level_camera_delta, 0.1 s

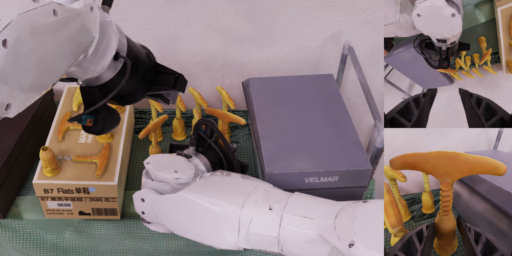R 52 657 621, 40 43 81, 91 -6 -42, 28. L -50 413 491, 35 80 48, -89 13 43, 35. Camera 728, -1 70 72, 100 2 0

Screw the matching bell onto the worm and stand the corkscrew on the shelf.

R505530510499503502473 L486498500486464483501
